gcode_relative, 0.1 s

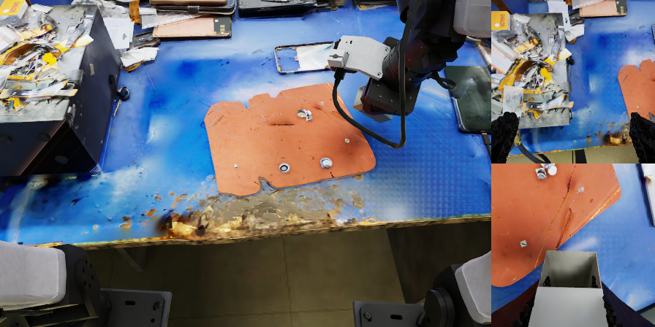R 339 -172 77, 30 11 -95, 91 -32 26, 37. L 275 273 318, 49 -1 -87, 0 -100 1, 94. Camera -82 -3 545, 53 6 -85, 6 -100 -3

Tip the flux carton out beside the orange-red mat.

T1 G91 G1 X-0.7 Y-3.5 Z-0.5 A3.5 B-0.6 C-1.4 S34.8
